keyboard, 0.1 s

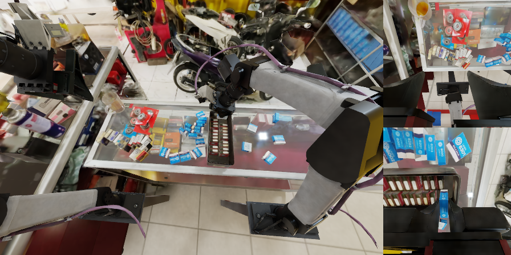R 121 464 318, -34 94 8, 10 -5 99, 15. L -334 250 242, 5 88 47, 100 -1 -8, 87. Camera 550, -2 88 48, 100 2 0

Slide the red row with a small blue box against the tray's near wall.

R> f6 w1 x15
